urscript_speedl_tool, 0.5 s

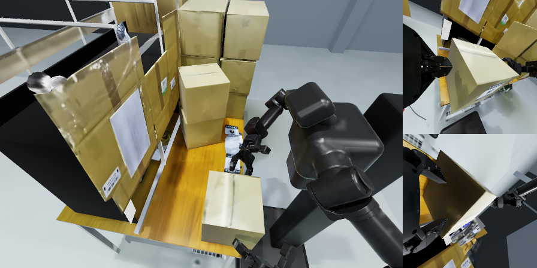R 191 856 506, -45 31 -84, -70 -71 12, 103. L 145 832 201, -45 54 72, 69 72 -11, 0. Camera 1041, 0 72 70, 100 -1 0

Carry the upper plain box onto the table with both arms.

speedl(in_tool([-0.002, -0.001, -0.032, 0.00, 0.00, 0.00]), a=5) # right
rq_move(0) # right
speedl(in_tool([-0.001, 0.001, -0.020, 0.00, 0.00, 0.00]), a=5) # left
rq_move(255) # left
